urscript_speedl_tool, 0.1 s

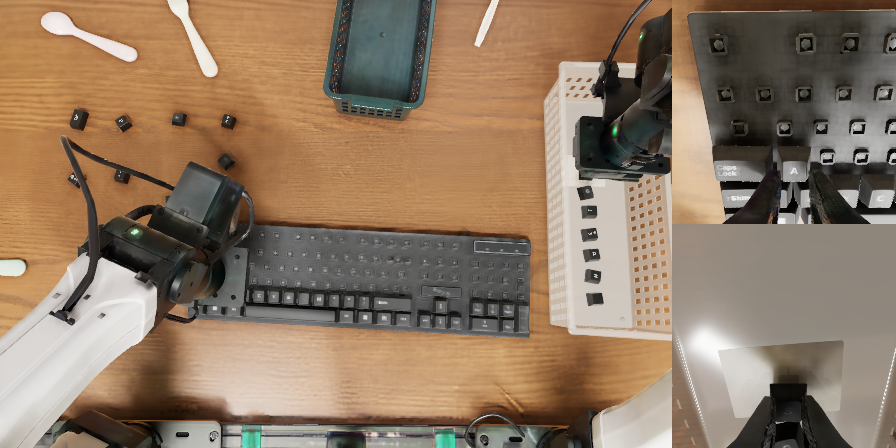R 325 693 220, 0 100 -1, 100 0 -9, 14. L -158 677 74, 2 100 7, 100 -2 -8, 16. Camera 719, -2 98 21, 100 2 0

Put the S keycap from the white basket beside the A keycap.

speedl(in_tool([0.027, 0.006, -0.094, -0.05, 0.27, 0.00]), a=5) # right
rq_move(234) # right
speedl(in_tool([0.039, 0.013, -0.083, -0.12, 0.38, 0.00]), a=5) # left
rq_move(211) # left
